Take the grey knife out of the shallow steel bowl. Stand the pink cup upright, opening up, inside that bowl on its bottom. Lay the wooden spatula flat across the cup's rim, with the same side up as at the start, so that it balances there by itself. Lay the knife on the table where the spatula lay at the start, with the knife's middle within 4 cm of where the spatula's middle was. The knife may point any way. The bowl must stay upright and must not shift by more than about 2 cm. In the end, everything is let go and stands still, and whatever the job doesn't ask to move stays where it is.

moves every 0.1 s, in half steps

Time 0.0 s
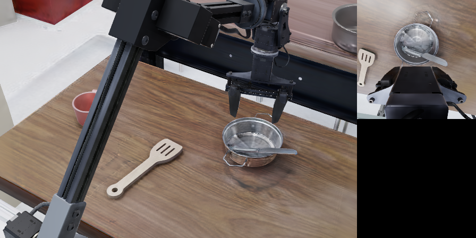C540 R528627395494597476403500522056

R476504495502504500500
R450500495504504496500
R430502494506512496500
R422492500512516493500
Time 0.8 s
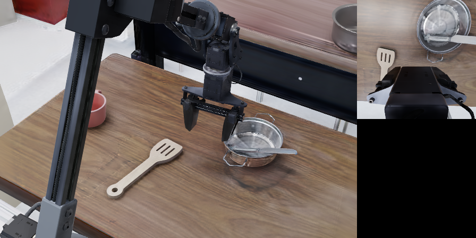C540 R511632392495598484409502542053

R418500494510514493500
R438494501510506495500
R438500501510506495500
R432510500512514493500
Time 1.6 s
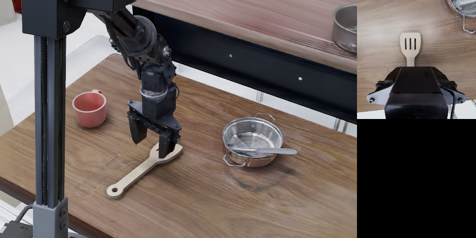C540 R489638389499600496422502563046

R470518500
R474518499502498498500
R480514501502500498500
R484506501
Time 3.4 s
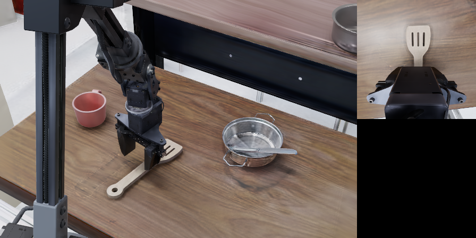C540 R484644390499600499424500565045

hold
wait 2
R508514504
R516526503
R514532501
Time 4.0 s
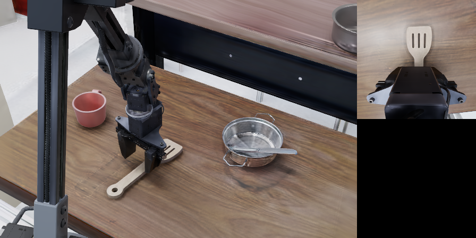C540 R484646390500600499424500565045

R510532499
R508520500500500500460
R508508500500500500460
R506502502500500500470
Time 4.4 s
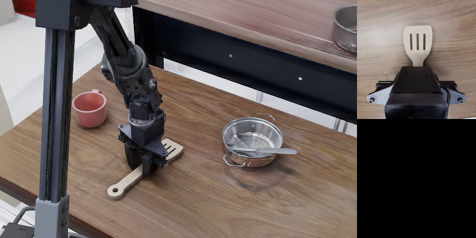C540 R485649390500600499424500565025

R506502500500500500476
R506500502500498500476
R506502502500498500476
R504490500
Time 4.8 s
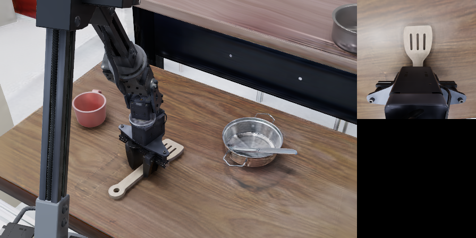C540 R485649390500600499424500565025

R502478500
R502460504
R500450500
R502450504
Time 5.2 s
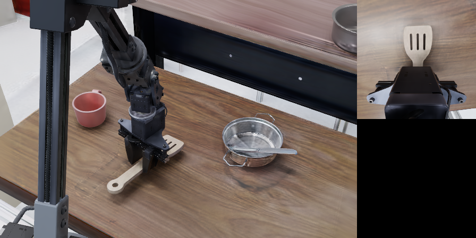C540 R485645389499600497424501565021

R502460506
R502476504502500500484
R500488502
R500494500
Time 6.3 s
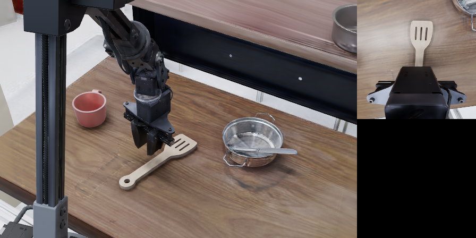C540 R488639393500600500425500566021

R517502509500508500524
R512510505498508500522
R510514505498508500512
R510512503498508500500
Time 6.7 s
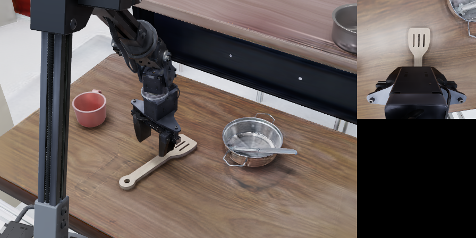C540 R490640394500600500427500569044

R506512504
R504514502
R500516500
R500514500
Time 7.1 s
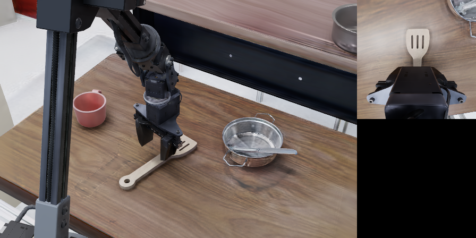C540 R491643394500600499428500569044

R500508498
hold
hold
hold
R498516496
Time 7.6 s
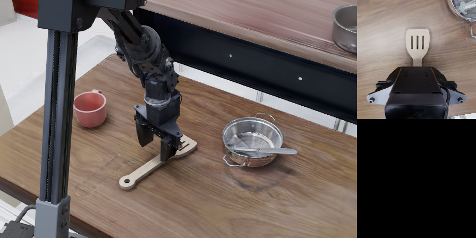C540 R491643395500600500428500570044

R496530492
R493534490
R493532490
R496520494498500500460
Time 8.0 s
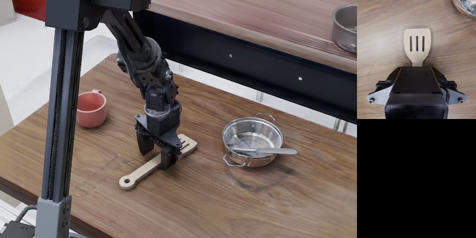C540 R491648394500600501429500570037

R496508494498500500460
R496504496498500500470
R496502498498500500476
R498502496498500500476
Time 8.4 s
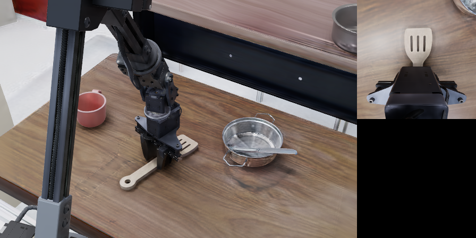C540 R491649394500600500429500571025

R496502496498500500476
R496490496
R500478496
R500462498
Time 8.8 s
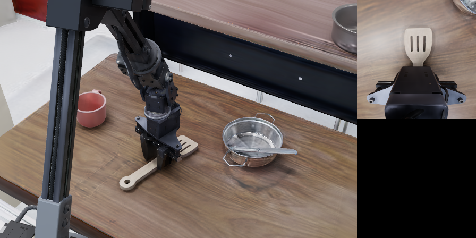C540 R490648393500600498430501571025

R498452498
R500452504
R500458506
R500474504
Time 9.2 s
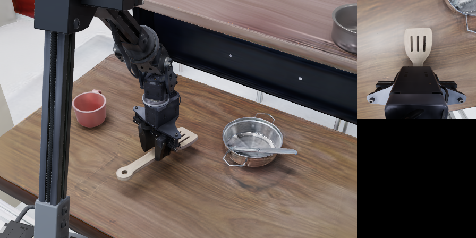C540 R490642392500600497430502571025

R500484506
R500490504
R500492502
R500492504
R500492504
R500494502
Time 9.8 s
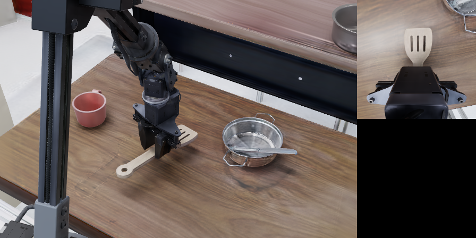C540 R490641392500600497430502571025

R500496504
hold
hold
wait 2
R514490491500504500490
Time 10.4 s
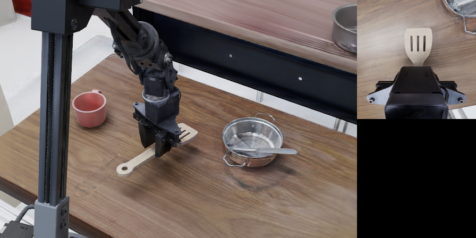C540 R490640392500600498430502571025

R527478483500510500490
R547480473502522500490
R566486462502532500490
R552494467498526500490
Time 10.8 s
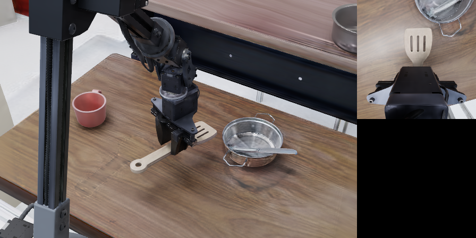C540 R498637389500600499438501579025

R556500463498530500490
R560502459500534502490
R550502463500528502490
R554506463500528500490
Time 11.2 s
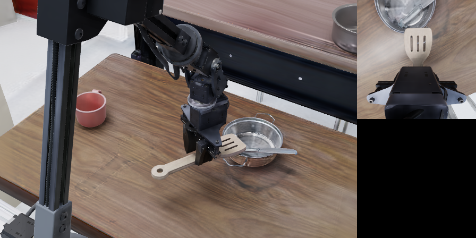C540 R508636383500600499452501588025

R562510459500534500490
R550510465498528500490
R550520465498530500490
R546530467500530502490
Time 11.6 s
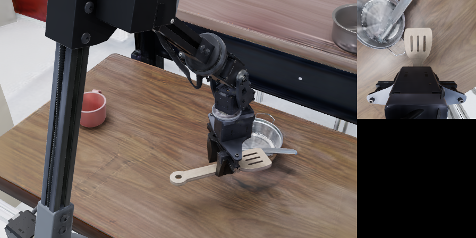C540 R516637378500600499469501595025

R544530470500526502490
R531534476498520500490
R519536487500516500490
R512536491500510500490
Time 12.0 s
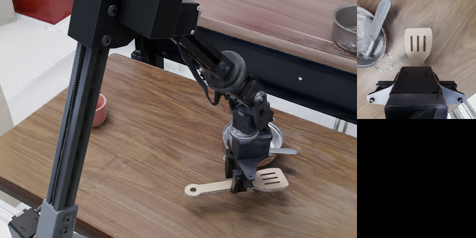C540 R521642375500600499480501598025

R510532491500508500490
R508526494500508502490
R504516494
R506516496
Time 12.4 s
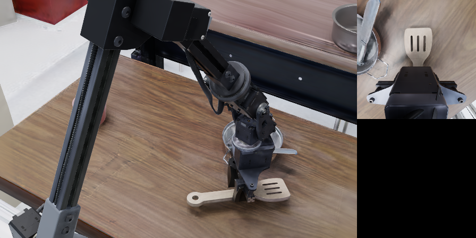C540 R522646374499600499482501598025

R504518498
R502522496
R502522496
R502516498500502500514
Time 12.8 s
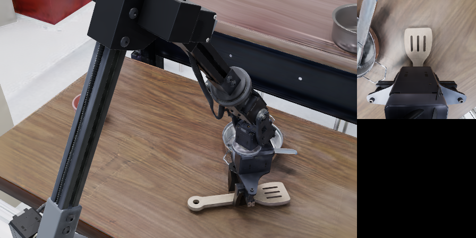C540 R522648374499600499483501598026

R502510496500502500513
R502506496500502500510
R504506498
R502506498
R502506498
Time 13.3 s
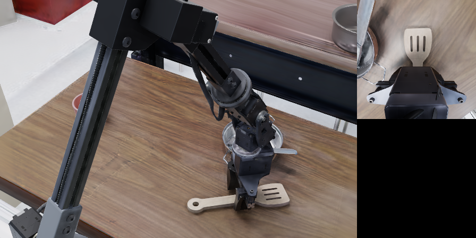C540 R522649374499600499483501598037

R502504498
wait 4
R500480500
R500460500
R508446508500510494500
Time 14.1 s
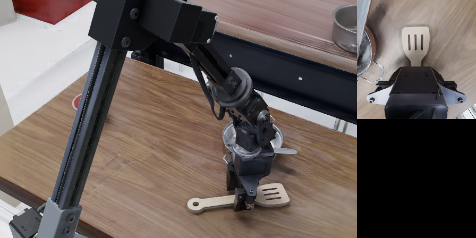C540 R522647373498600498486502599037

R519438515499518488500
R531446526499522482500
R534454532499524480500
R534464536497524480500
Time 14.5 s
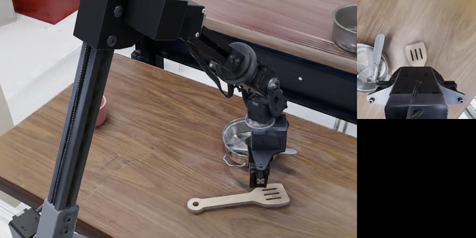C540 R530638377509599495507504600037

R534470538497524482500
R534474538497524482500
R532476536497524482500
R530484536495524484500
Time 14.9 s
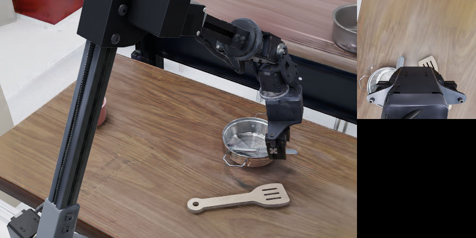C540 R539631384522597492529501596037

R528488533495522486500
R519492527495514490500
R513504521496508492500
R511510517496506494500
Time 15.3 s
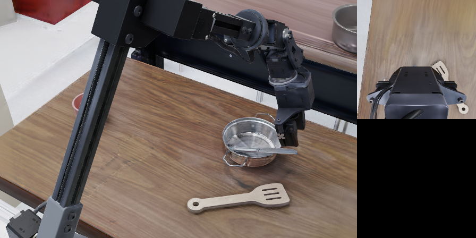C540 R544630388528595488540500592037

R509514514496506496500
R507510512496504496500
R500512508
R496514504
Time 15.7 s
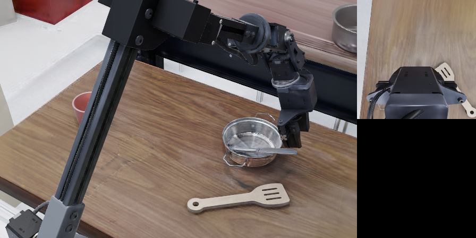C540 R546633389529595485543501590037

R494514504
R494512504
R496508504
R496504504
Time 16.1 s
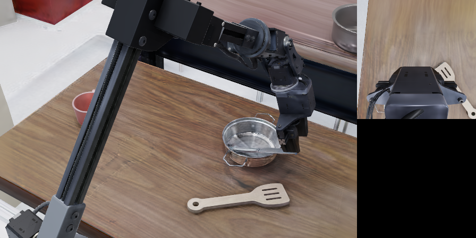C540 R546635389529595484544502590037

R496500504
R496498504
R496498504
R496500504
hold
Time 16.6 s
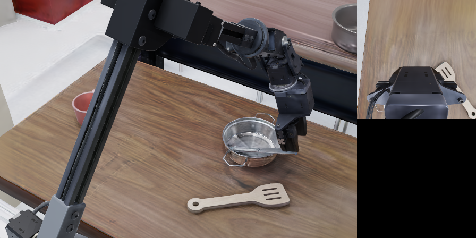C540 R545635390529594484543502590037

hold
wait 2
R502514492
R503530484500502500500
R501536482
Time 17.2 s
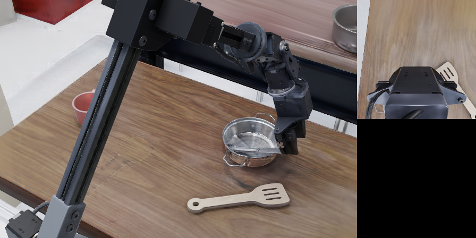C540 R545637390530594486542500591037

R499536484
R501522490498502502463
R501510490498502502463
R502504492500502500478
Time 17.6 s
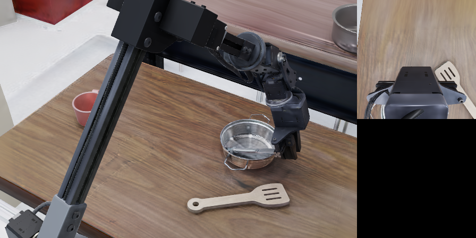C540 R545641389530594485542501591014

R504502492500502500487
R504502492498502500487
R502502492498502502487
R506486492
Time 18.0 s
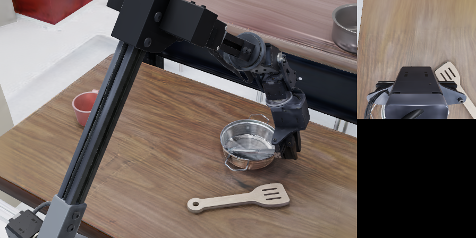C540 R545641389530594486542500591014

R508472492
R512450491502502506490
R512436493505500512490
R516436497511502509490
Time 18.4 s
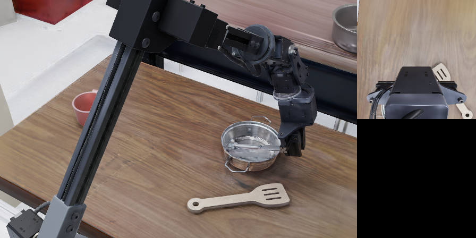C540 R546635387524596485542504591014

R516446499511502509490
R510468497506500506490
R508484500
R502490502
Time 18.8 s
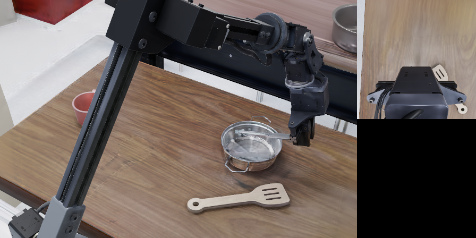C540 R547631386520597487543503590014

R500492504
R500494504
R500492504
R500494504
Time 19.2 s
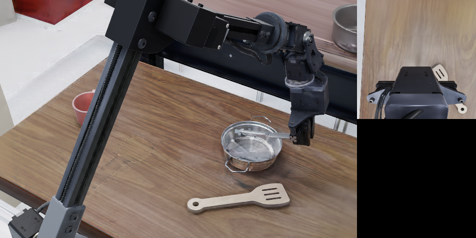C540 R547630386520597488543502590014

R500494504
hold
hold
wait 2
R478506503498496502490
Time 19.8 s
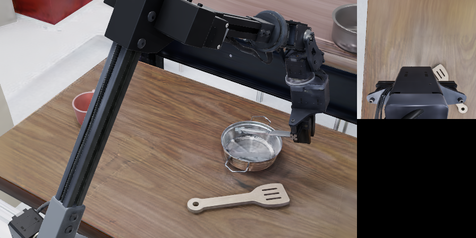C540 R547630386521597488543502590014

R456508508498490504490
R441510513500476506490
R431512522500464508490
R427512522500460508490
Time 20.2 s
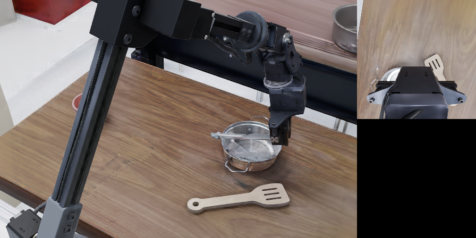C540 R537632387517598490527505596014

R427512522500460508490
R429512520500460508490
R429512520500460508490
R429512520498460508490
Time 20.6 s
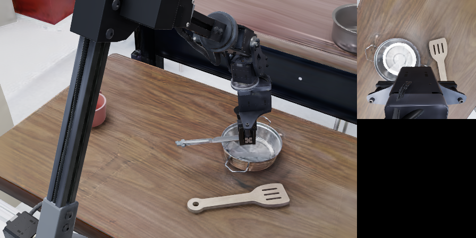C540 R525634390513599494501506600014

R429512520498460508490
R429514520500460508490
R429514518500460508490
R429518518500460508490
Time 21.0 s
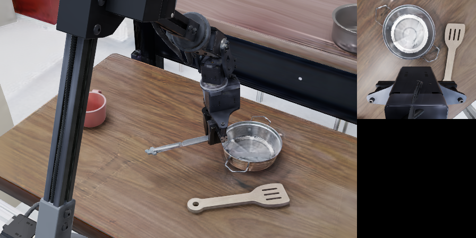C540 R512636393508600496474505596014

R429522518501460510490
R431528516499460510490
R439532511498464508490
R458526506498476504490
